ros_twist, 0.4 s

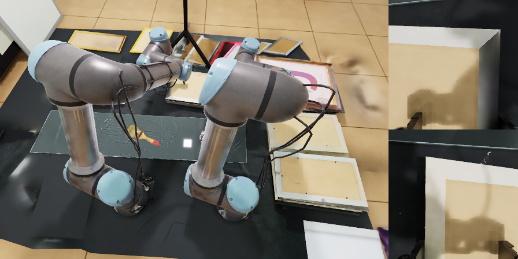R 563 -195 59, 0 20 -98, 2 98 20, 88. L 596 71 60, 0 -19 -98, 2 98 -19, 88. Camera -142 -40 940, 46 0 -89, 4 -100 2

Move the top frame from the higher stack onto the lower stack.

right_twist: {linear: {x: -0.003, y: -0.025, z: 0.015}, angular: {x: 0.00, y: 0.00, z: 0.00}}
right_gripper: {position: 0.088}
left_twist: {linear: {x: 0.004, y: 0.030, z: 0.028}, angular: {x: 0.00, y: 0.00, z: 0.00}}
left_gripper: {position: 0.088}
